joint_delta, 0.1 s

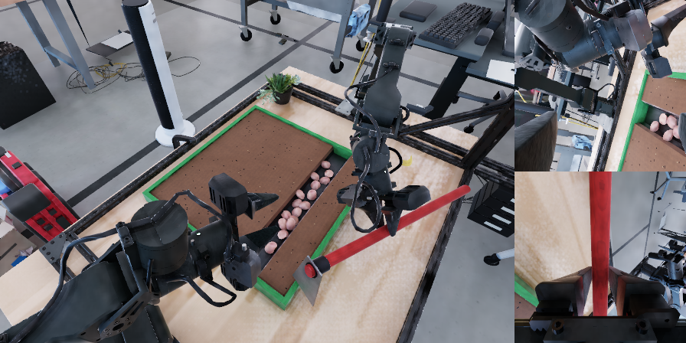R joints 17 122 100 -33 -29 43, -239 25 138, -61 33 -71, -71 15 68, 22. L joints -18 25 27 -12 -1 71, -76 211 267, -28 -94 -18, -26 26 -93, 59. Camera -207 415 653, 40 -52 -76, -79 -61 0

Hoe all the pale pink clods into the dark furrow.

R491560562431438359478 L500500500500500500501
